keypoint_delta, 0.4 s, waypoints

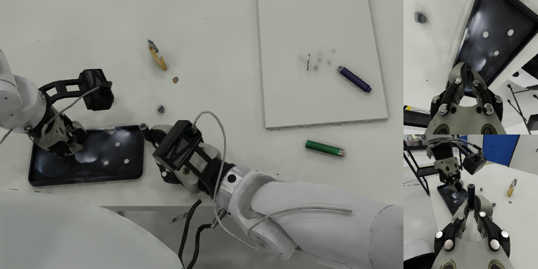R -217 791 416, -82 0 58, 58 0 82, 11. L -370 845 445, 16 99 7, 42 0 -91, 7. Camera 860, -15 87 46, 99 17 0

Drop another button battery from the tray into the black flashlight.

R500500500507500509494500490 L519424495497499511500499497
